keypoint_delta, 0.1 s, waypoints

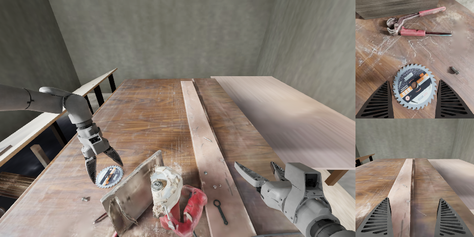R 271 414 337, -3 36 93, 100 3 2, 119. L -321 565 421, 18 97 -17, -71 1 -70, 117. Base. Camera 604, 0 54 84, 100 0 0

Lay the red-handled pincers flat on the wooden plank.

R500500500 L509484488494506524504496480 B500500500
